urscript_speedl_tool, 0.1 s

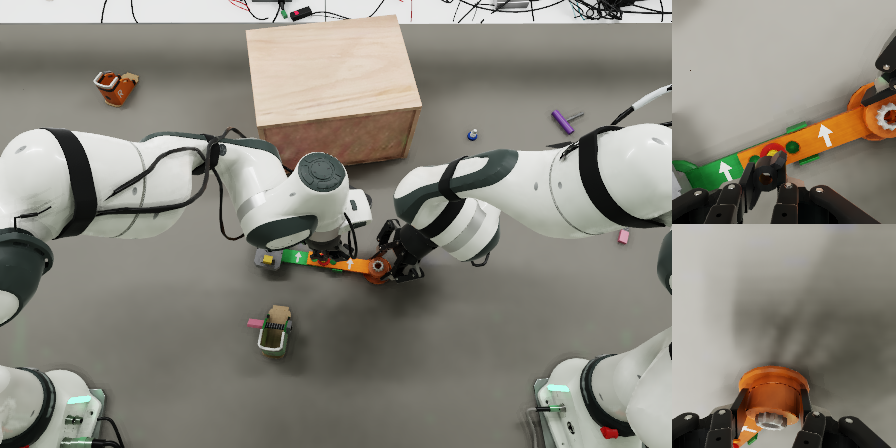R 118 1006 335, -50 85 -20, 37 0 -93, 47. L -12 965 352, -1 100 0, 87 1 -50, 23. Camera 1028, 2 92 40, 100 -2 0

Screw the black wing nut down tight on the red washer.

speedl(in_tool([0.000, 0.000, 0.000, 0.00, 0.00, 0.00]), a=5) # right
rq_move(236) # right
speedl(in_tool([0.000, 0.000, 0.000, -0.03, 0.00, -0.02]), a=5) # left
rq_move(255) # left
